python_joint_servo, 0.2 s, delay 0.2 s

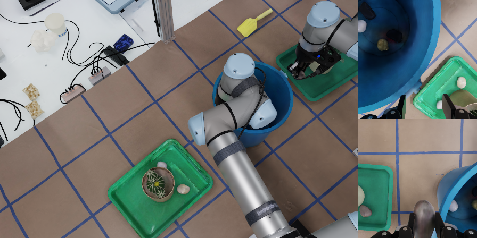R joints 102 -93 94 -90 -92 -168, 437 -156 317, -4 -2 -100, 0 100 -2, 30. L joints -103 -93 -92 -86 97 -238, 475 162 303, 0 12 -99, -71 70 8, 51. Camera 158 520 1454, 32 -20 -93, -61 -79 -4
right.servo_j([1.773, -1.617, 1.642, -1.577, -1.599, -2.932])
right.gripper.move(0.030)
left.servo_j([-1.798, -1.620, -1.599, -1.509, 1.698, -4.157])
left.gripper.move(0.051)

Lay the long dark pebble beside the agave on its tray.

right.servo_j([1.741, -1.668, 1.756, -1.674, -1.641, -2.844])
right.gripper.move(0.000)
left.servo_j([-1.842, -1.699, -1.501, -1.581, 1.659, -4.173])
